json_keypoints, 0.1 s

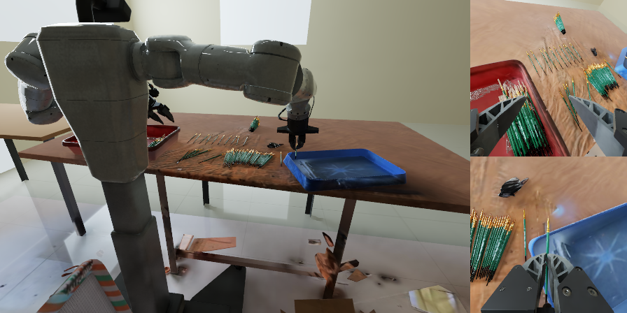R 258 -576 76, 35 -10 -93, -12 -99 6, 4. L 340 1 139, 44 -46 -77, -48 -85 23, 79. Camera -618 -468 416, 90 14 -40, 16 -99 0
{"right": {"points": [216.2, -564.3, 188.2, 259.1, -564.5, 75.5, 256.2, -588.3, 77.0]}, "left": {"points": [286.9, 56.5, 231.5, 315.9, -40.6, 150.5, 363.3, 42.9, 127.5]}}

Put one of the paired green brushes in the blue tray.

{"right": {"points": [199.5, -631.8, 188.2, 240.5, -636.5, 75.1, 240.3, -656.3, 77.6]}, "left": {"points": [235.6, -54.6, 212.0, 274.8, -130.9, 114.6, 313.4, -40.1, 109.1]}}
